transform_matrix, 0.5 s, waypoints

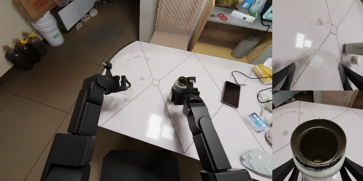R 532 -187 116, 87 5 -49, 5 -100 -1, 66. L 542 98 120, 38 -52 -76, -10 -84 53, 83. Base. Camera 219 26 633, 51 1 -86, 0 -100 -1
right matrix: 0.487 0.054 0.872 0.532 0.019 -0.999 0.051 -0.187 0.873 -0.008 -0.487 0.116; gripper: 0.066
left matrix: 0.920 -0.097 0.380 0.542 0.128 -0.842 -0.525 0.098 0.371 0.531 -0.762 0.120; gripper: 0.083
base: 0.000 0.000 0.000

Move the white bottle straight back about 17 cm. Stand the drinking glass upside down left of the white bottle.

right matrix: 0.489 0.054 0.870 0.590 0.022 -0.999 0.050 -0.205 0.872 -0.006 -0.490 0.115; gripper: 0.048
left matrix: 0.920 -0.072 0.384 0.542 0.260 -0.622 -0.739 0.089 0.292 0.780 -0.554 0.142; gripper: 0.062
